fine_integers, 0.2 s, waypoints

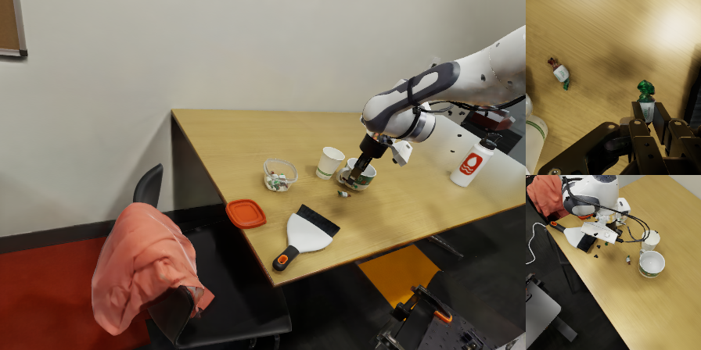R 541 -280 142, 4 2 -100, -21 98 1, 16. Camera 295 649 666, 43 -70 -56, -70 -66 28
54079,-28011,14223,-3316,30811,231,1643

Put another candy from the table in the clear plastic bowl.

61171,-24833,15527,2134,31353,38,7
